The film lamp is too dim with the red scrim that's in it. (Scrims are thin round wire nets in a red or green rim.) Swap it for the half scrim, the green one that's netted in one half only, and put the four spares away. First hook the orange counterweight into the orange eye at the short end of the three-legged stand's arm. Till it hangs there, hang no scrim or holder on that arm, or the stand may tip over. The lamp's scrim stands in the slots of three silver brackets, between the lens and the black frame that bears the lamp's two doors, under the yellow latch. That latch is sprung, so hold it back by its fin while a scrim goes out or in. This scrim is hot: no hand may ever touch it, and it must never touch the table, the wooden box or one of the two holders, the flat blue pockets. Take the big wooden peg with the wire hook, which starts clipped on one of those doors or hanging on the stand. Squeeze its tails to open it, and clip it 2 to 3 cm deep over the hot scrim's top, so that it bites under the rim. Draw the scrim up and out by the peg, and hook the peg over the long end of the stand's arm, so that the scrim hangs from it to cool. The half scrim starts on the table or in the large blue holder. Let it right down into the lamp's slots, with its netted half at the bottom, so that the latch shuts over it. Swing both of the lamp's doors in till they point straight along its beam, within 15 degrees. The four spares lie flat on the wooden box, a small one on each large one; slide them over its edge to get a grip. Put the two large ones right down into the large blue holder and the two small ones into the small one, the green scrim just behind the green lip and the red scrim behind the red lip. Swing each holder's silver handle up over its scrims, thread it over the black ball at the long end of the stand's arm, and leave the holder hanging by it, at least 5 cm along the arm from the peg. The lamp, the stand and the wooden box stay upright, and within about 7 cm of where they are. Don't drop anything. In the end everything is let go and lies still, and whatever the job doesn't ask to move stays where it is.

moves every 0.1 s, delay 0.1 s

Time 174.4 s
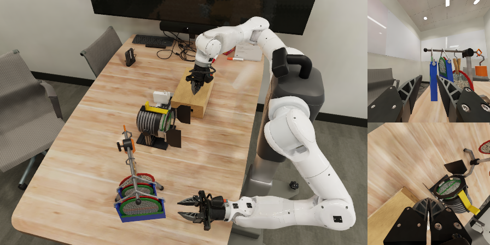C545 R505695496479597486420475446000e584637547 L486709350405470494493503600032e612686338

hold
hold
hold
hold
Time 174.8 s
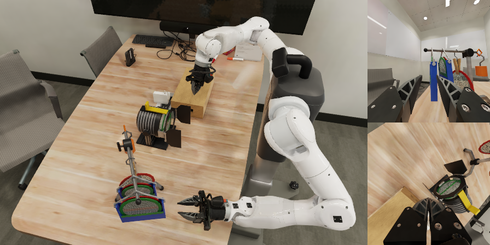C545 R505695496479597486420475446000e584637547 L486709350405470494493503600032e612686338

hold
hold
hold
hold
